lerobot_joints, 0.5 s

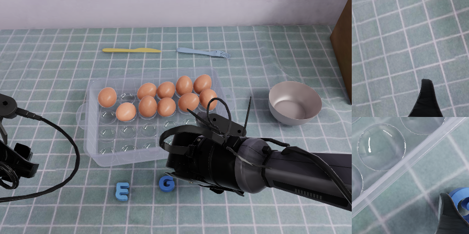R joints 56 117 -83 -30 60 104, 305 -15 25, 34 -22 -91, -54 -84 0, 31. L joints -1 63 -47 10 43 14, 291 329 136, 54 8 -84, -23 -94 -24, 51. Camera 48 48 543, 61 1 -79, 0 -100 -2
{"right_j1.pos": 56.0, "right_j2.pos": 116.9, "right_j3.pos": -82.7, "right_j4.pos": -29.7, "right_j5.pos": 59.5, "right_j6.pos": 104.5, "right_grip.pos": 31, "left_j1.pos": -1.2, "left_j2.pos": 63.1, "left_j3.pos": -47.5, "left_j4.pos": 10.3, "left_j5.pos": 43.2, "left_j6.pos": 14.0, "left_grip.pos": 51}

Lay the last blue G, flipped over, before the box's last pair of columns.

{"right_j1.pos": 55.3, "right_j2.pos": 118.0, "right_j3.pos": -82.0, "right_j4.pos": -31.7, "right_j5.pos": 57.7, "right_j6.pos": 105.5, "right_grip.pos": 25, "left_j1.pos": -1.1, "left_j2.pos": 63.2, "left_j3.pos": -48.1, "left_j4.pos": 11.0, "left_j5.pos": 41.8, "left_j6.pos": 13.7, "left_grip.pos": 52}
